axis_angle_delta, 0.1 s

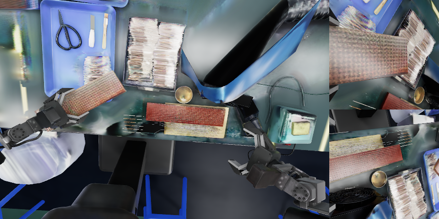R 210 -395 233, 15 52 -84, 96 -26 0, 104. L 283 125 124, 32 -54 -78, -86 -51 0, 84. Camera 447 -154 797, -25 -2 -97, 7 -100 1

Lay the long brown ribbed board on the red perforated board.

right position: 0.0 0.0 0.0; rotation: -0.76 0.36 -0.54 0.1; gripper: 10.4
left position: -0.5 -3.9 0.0; rotation: -0.10 -0.09 -0.99 4.9; gripper: 7.0
